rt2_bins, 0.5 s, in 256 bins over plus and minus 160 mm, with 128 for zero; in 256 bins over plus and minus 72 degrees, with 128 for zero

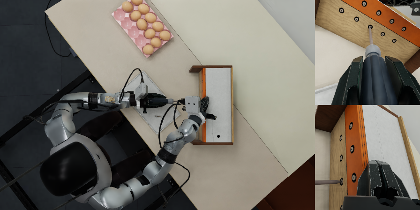R 475 -53 130, 79 34 -50, 60 -57 56, 0. L 341 34 70, 82 -57 -4, -48 -72 50, 26. Camera 288 -3 1221, 2 3 -100, 83 -56 0

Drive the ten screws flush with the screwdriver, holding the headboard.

0 128 128 128 128 128 129 255 129 129 127 171 101 119 255
